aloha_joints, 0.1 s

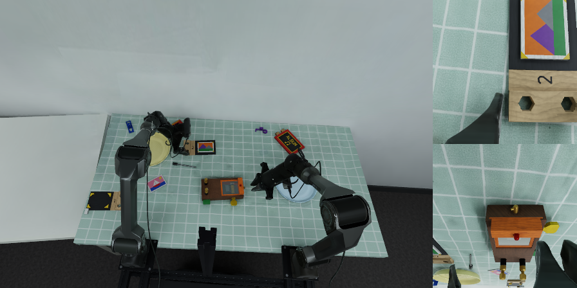R joints 14 93 -49 39 52 69, 247 -125 96, -5 49 -87, -99 -11 0, 16. L joints -1 133 -100 -35 62 98, 464 176 30, 5 -50 -86, -100 -10 1, 90. Camera -141 30 1025, 53 1 -85, 6 -100 3
[-0.017, 2.324, -1.740, -0.617, 1.075, 1.712, 0.90, 0.249, 1.619, -0.848, 0.688, 0.901, 1.202, 0.16]

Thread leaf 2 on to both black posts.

[-0.034, 2.338, -1.731, -0.623, 1.049, 1.719, 0.91, 0.249, 1.619, -0.848, 0.688, 0.901, 1.202, 0.16]
